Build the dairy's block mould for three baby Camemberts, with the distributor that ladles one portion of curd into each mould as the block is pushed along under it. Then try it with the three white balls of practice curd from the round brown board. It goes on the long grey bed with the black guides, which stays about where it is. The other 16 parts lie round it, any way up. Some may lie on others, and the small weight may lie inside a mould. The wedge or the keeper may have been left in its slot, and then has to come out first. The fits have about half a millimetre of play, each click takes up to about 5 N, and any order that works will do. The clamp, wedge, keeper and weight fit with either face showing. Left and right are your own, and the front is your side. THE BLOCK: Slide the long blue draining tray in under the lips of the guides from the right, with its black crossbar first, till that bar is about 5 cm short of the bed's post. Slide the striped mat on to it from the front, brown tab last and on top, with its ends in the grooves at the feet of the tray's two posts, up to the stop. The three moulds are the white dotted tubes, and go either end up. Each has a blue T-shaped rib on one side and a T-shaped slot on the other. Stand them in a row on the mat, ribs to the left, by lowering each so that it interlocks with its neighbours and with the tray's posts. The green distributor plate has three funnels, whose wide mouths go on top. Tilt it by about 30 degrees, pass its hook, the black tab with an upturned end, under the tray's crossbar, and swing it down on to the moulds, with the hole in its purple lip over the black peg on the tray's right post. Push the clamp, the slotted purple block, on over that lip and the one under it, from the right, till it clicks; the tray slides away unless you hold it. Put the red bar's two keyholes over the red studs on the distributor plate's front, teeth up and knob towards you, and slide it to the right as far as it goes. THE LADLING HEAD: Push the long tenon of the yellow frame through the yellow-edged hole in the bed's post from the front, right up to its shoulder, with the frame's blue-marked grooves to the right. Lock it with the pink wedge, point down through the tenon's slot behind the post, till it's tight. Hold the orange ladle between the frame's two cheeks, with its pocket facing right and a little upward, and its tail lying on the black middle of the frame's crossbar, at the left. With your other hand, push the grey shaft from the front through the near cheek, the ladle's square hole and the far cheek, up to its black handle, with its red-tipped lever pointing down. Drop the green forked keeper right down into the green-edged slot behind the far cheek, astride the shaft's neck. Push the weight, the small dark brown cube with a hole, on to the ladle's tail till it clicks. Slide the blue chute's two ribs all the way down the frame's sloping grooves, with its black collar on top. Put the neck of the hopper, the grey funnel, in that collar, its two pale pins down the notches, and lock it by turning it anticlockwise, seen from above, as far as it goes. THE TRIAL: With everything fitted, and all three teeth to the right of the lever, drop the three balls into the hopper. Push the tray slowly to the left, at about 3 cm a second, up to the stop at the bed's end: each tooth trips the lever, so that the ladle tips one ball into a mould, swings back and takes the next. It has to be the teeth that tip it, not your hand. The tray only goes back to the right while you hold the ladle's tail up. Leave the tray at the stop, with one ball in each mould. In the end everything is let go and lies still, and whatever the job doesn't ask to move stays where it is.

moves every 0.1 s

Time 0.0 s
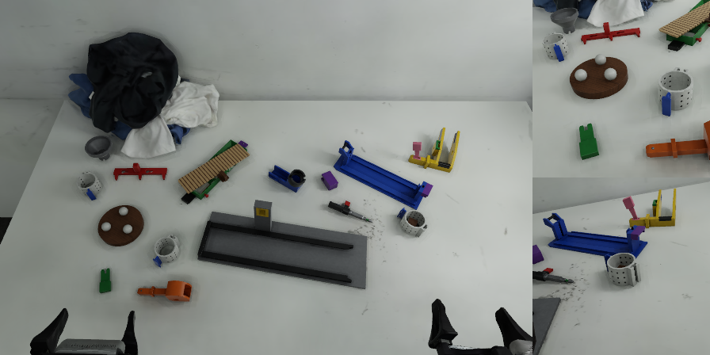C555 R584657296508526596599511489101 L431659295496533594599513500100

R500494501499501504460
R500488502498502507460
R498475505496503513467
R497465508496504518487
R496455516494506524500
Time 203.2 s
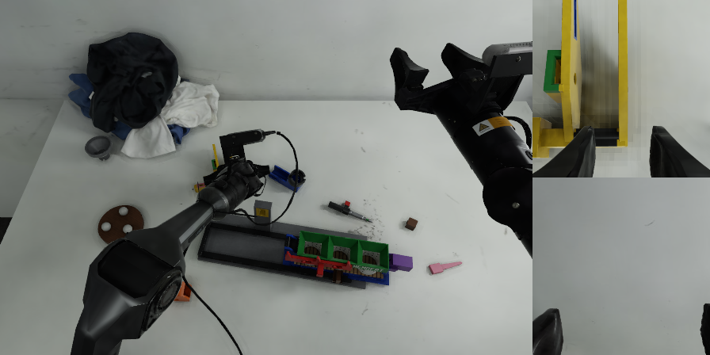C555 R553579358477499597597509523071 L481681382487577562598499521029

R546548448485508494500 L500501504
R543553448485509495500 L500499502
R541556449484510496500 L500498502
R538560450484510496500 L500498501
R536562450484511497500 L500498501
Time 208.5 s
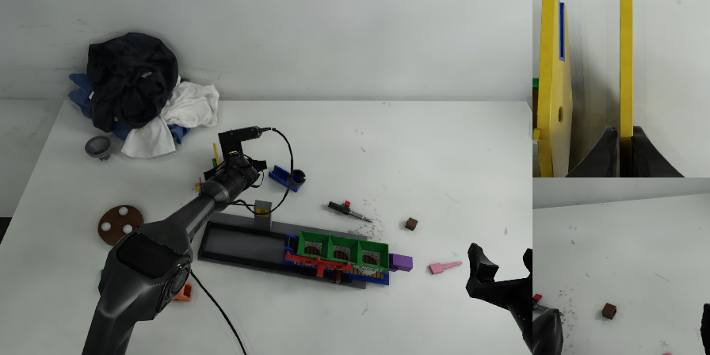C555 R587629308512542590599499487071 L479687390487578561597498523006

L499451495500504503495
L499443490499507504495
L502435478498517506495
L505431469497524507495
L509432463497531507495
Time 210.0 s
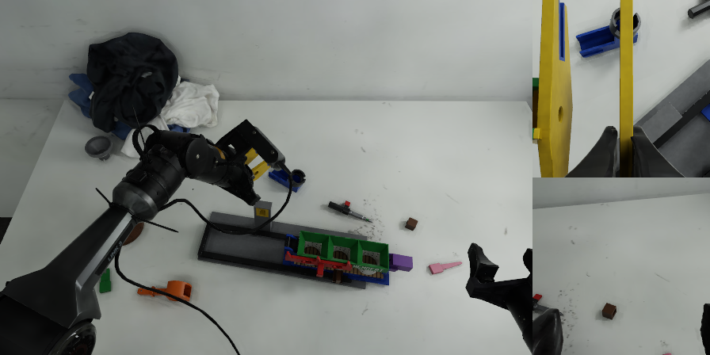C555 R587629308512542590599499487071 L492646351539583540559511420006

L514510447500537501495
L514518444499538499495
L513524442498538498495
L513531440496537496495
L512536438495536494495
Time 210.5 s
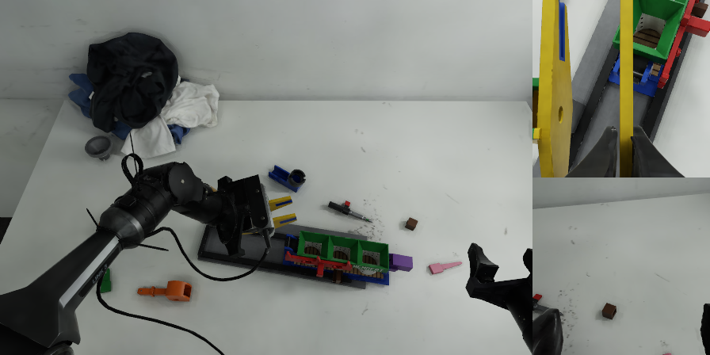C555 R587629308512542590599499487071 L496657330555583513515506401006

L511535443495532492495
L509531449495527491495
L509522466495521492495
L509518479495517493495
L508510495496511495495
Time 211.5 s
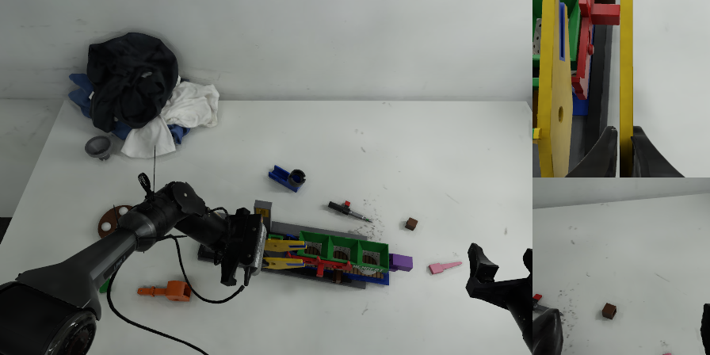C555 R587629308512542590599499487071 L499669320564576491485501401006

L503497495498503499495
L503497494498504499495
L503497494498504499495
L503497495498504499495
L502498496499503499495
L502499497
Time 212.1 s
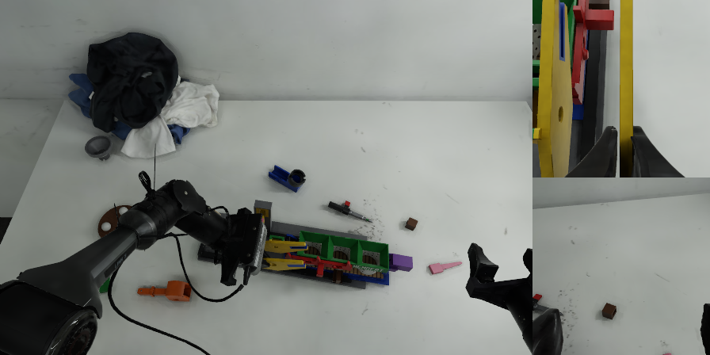C555 R587629308512542590599499487071 L500669320564576488483499401006

L501500498
hold
hold
hold
L499499503
L499499505500501501495
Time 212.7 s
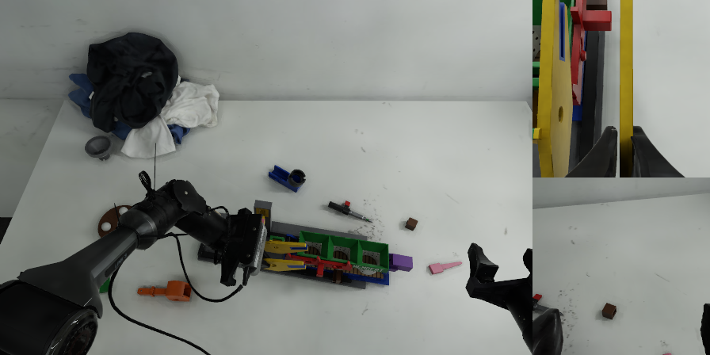C555 R587629308512542590599499487071 L500669319564575488482499402006

L499498505
L499499505
L498500504
L498501504
L498501504
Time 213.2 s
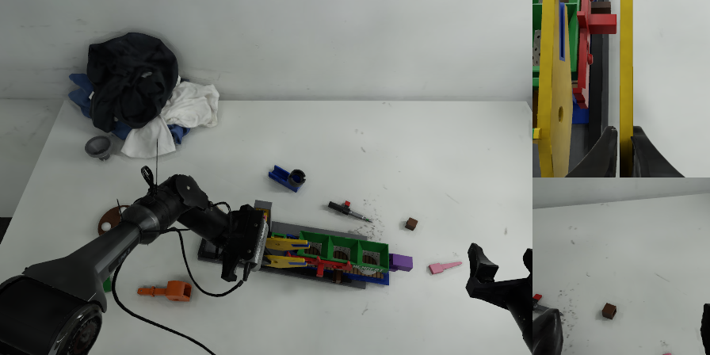C555 R587629308512542590599499487071 L500668321564576487480500402006

L498501503
L498500502
L498500501
L498500501
L498500501
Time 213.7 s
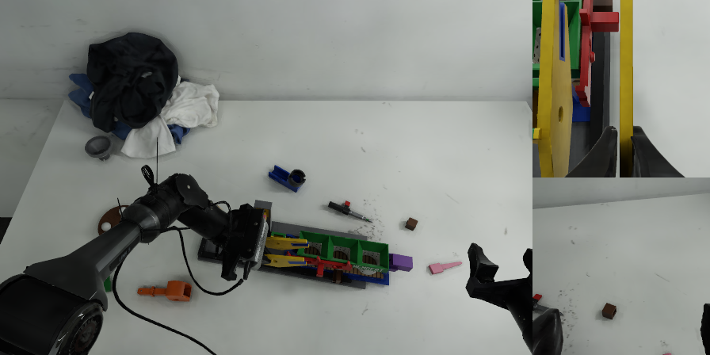C555 R587629308512542590599499487071 L500668321564576487481499402006

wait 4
L500500501
L500500501501499500495
hold
hold
hold
L499500501
hold
L499500502500499500495
L500499503
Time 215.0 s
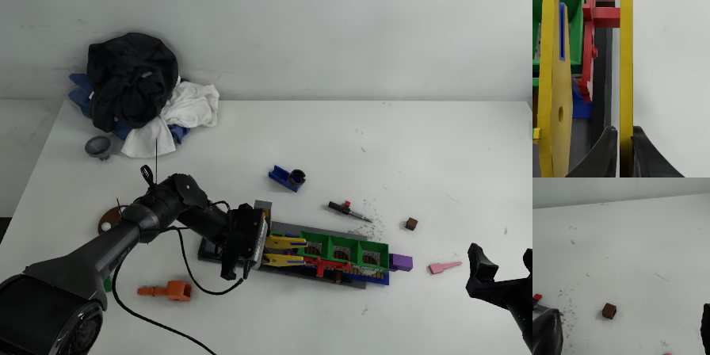C555 R587629308512542590599499487071 L499669322564576488482499402006

L500499504
L500499505
L501499505
L501499506
L501500505
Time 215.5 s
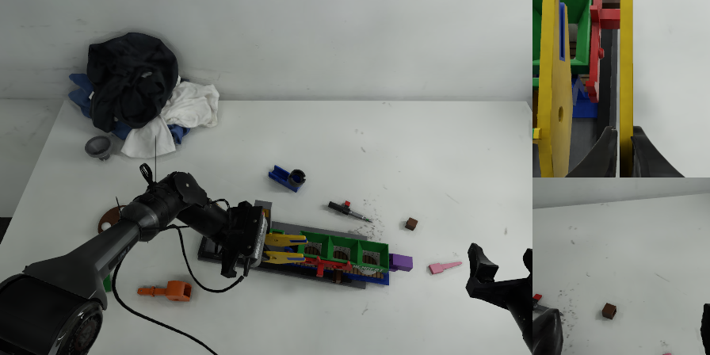C555 R587629308512542590599499487071 L500668323564576489483500402006

L501501507
L501501509
L501500507
L501500508
L501500508
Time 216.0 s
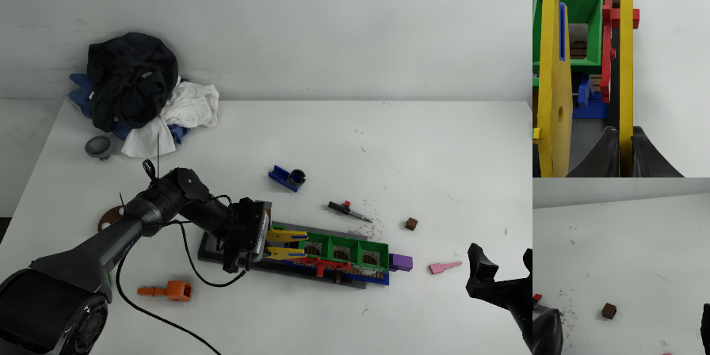C555 R587629308512542590599499487071 L500668325564576489483500401006

L500500507
L500500507
L501500508
L501500507
L500500507
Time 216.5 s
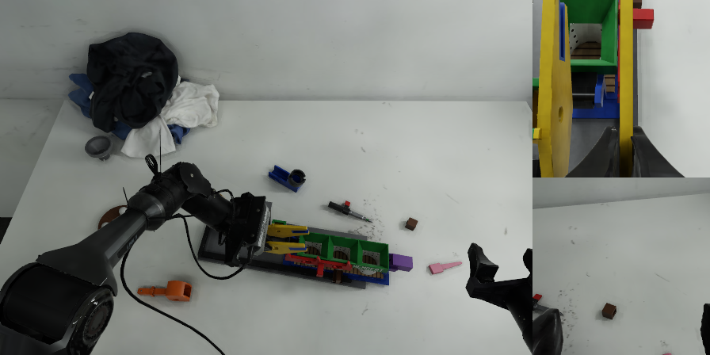C555 R587629308512542590599499487071 L501668328564576489483500401006

L500500507
L500500506
L500500507
L501499508
L500500506
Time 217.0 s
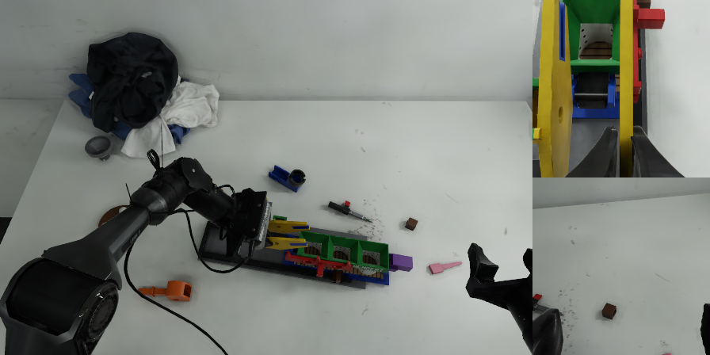C555 R587629308512542590599499487071 L501668330564576489483500401006

L500500505
L500500504
L500500505
L500500504
L500500504
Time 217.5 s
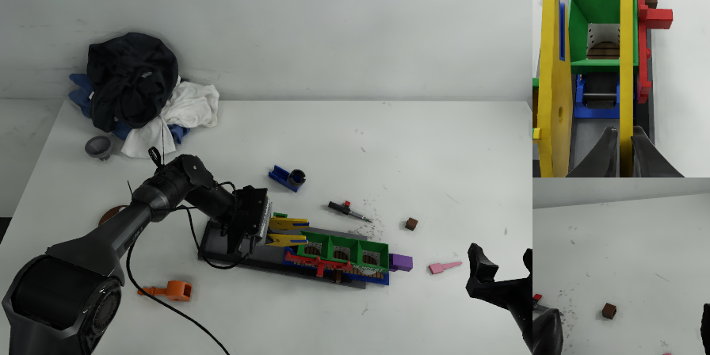C555 R587629308512542590599499487071 L501668332564576489483500401006

L500500504
L500500504
L500500505
L501500506
L501500508
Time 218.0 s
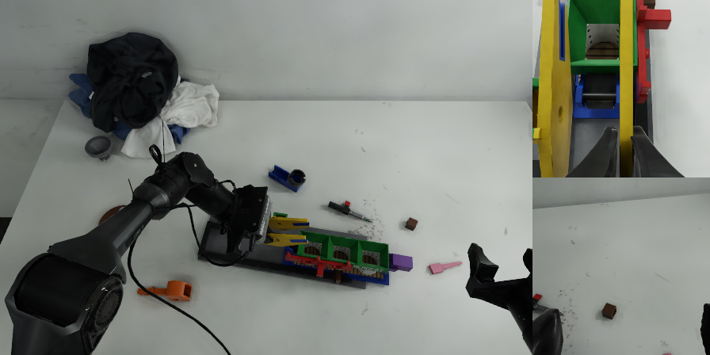C555 R587629308512542590599499487071 L501668332564576487482498402006

L501501507
L501501507
L501501507
L501501507
L501501507
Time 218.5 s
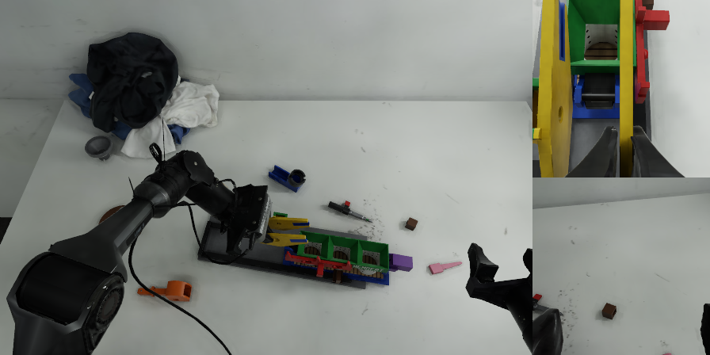C555 R587629308512542590599499487071 L501668332563576486482497402006

L500500500500500500495
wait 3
L500500500
L500500498499501500495
L500500498
L500500498
L500500499500501500514
L500501499500501500513
L500501499499500500509
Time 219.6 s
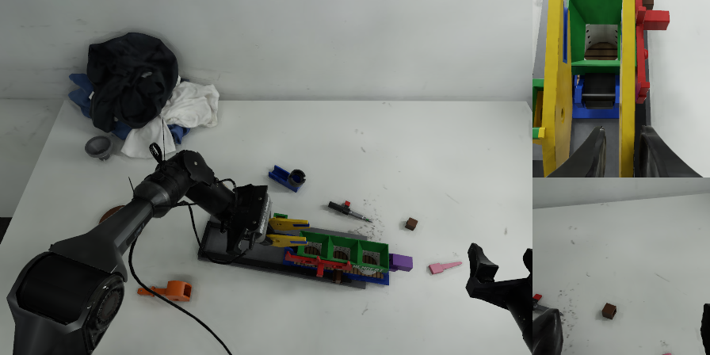C555 R587629308512542590599499487071 L501668332563576486482497402018

hold
hold
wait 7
R500501503499501502468 L495493501
R499503506497501505468 L490487503501500500500
R499504508495502508481 L482478508503494502500
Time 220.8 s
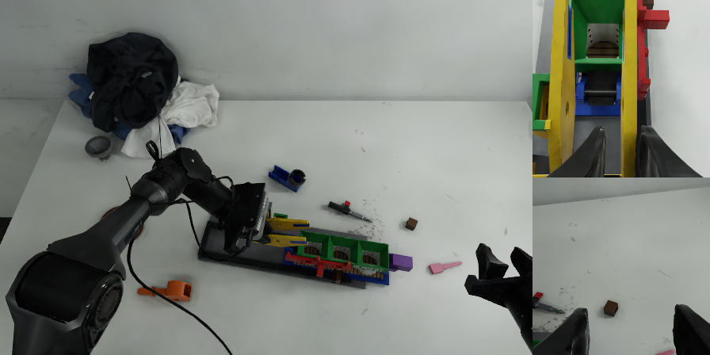C555 R587630310512544589599501486041 L500666333564576486482497402018

R498503510494503510500 L476470510505489504500
R498506511492505513500 L469458514509480505500
R498508513490508516500 L463451516511474506500
R499514516487511518500 L458449516513469505506
R499518518485513519500 L455449516513466504506
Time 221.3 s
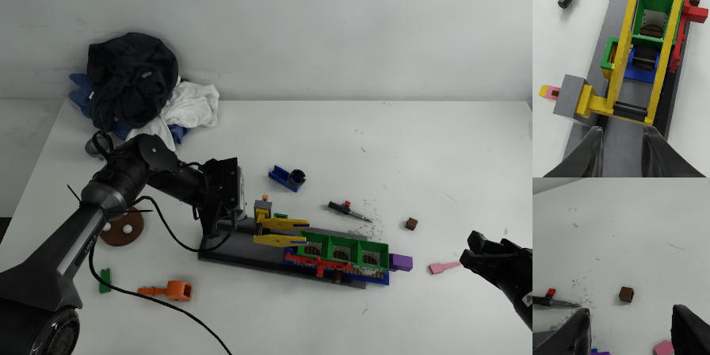C555 R587633315509556583596516478040 L489651337560580508506506400020

R499524519483516520500 L453452512513465502500
R499527519482518520500 L452453509512465501500
R499532517481521518500 L451456503512465499500
R500535515480523516500 L450458499512465497500
R501538511480525513500 L450463494512465496500
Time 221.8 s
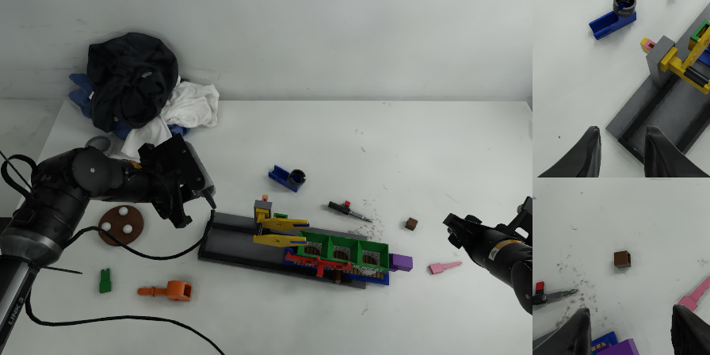C555 R586646323510578562580531449040 L470633340546576545550521416023

R502539509480526511500 L449465490513465494500
R502542506481528507500 L449470485513466493500
R502543504481529505500 L449473481513466492500
R503544500482530501500 L450480476514467490500
R505544497482529498500 L450485472514467489500
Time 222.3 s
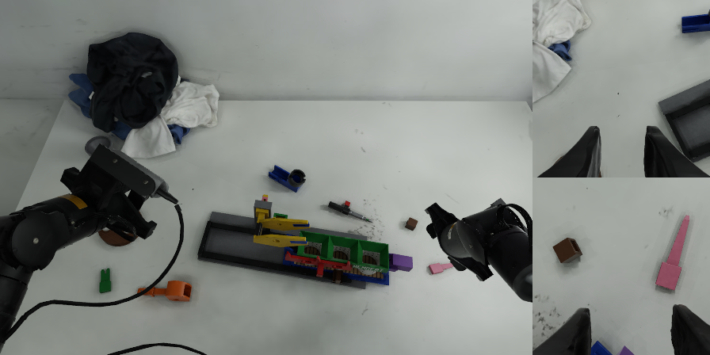C555 R586666327521593531548517414040 L449622331522564574586524455023

R506539495485526496500 L451495467515468488500
R506534494487523494500 L453501463515469488500
R506527493490518494500 L457511461515471488500
R507522494493514494500 L461517461515473487500
R508517496496510495500 L469518468513478489500
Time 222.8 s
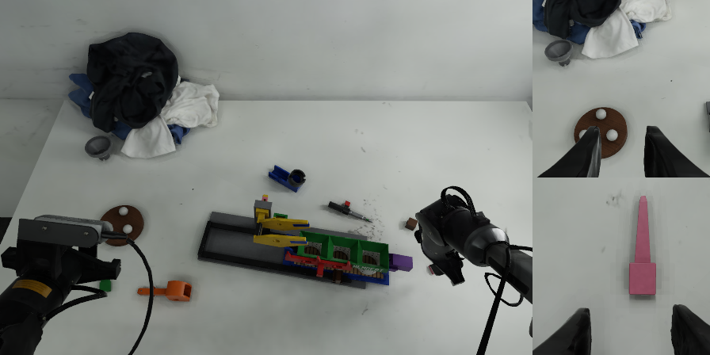C555 R586679326531595511526503403040 L433627317499551586599513493023

R508514498497506497500 L477516475512483491500
R506507498498503498500 L484510483510488495500
R504502499 L488505488509492497500
R503500500 L493500494506495499500
R502499500 L497496498505498500500
